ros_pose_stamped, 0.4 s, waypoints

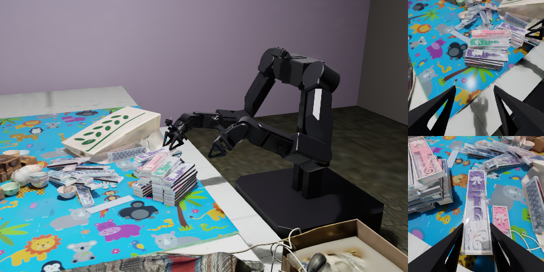R 588 -170 100, 71 29 -64, 38 -92 1, 48. L 522 276 234, 57 -43 -70, -60 -80 0, 72. Camera 1076 1686 853, -32 -88 -34, -94 34 0
right_pose: {position: {x: 0.5880, y: -0.1698, z: 0.1000}, orientation: {x: -0.888, y: -0.179, z: -0.416, w: 0.078}}
right_gripper: {position: 0.0482}
left_pose: {position: {x: 0.5225, y: 0.2757, z: 0.2341}, orientation: {x: 0.875, y: -0.292, z: 0.367, w: 0.123}}
left_gripper: {position: 0.0717}

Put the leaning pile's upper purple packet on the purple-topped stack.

right_pose: {position: {x: 0.5919, y: -0.1236, z: 0.1803}, orientation: {x: -0.877, y: -0.179, z: -0.437, w: 0.089}}
right_gripper: {position: 0.0350}
left_pose: {position: {x: 0.5226, y: 0.2753, z: 0.2346}, orientation: {x: 0.875, y: -0.293, z: 0.366, w: 0.120}}
left_gripper: {position: 0.0719}
